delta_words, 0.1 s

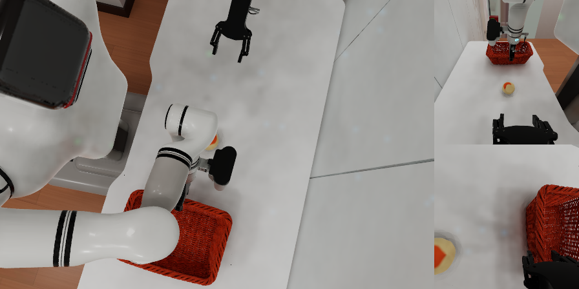R -94 800 -18, -13 89 -44, -25 -46 -85, 43. L 28 705 354, -23 71 -67, -95 0 33, 62. Camera 892, 0 99 16, 100 0 0

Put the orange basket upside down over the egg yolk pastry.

R left 1 down 7 near 3 tipaway 0 close 1 L right 0 open 1
